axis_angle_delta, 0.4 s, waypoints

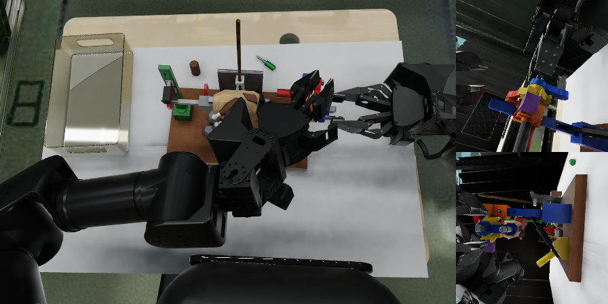R 412 -144 158, 7 100 0, -100 7 -5, 36. L 417 -99 246, 80 -58 -16, 51 79 -33, 22. Camera 137 8 821, 29 6 -96, 1 -100 -6

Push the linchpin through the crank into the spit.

right position: 6.7 -2.7 1.3; rotation: -0.41 -0.01 -0.91 8.2; gripper: 3.6
left position: 0.0 0.0 0.0; rotation: 0.82 -0.03 -0.57 0.1; gripper: 2.3
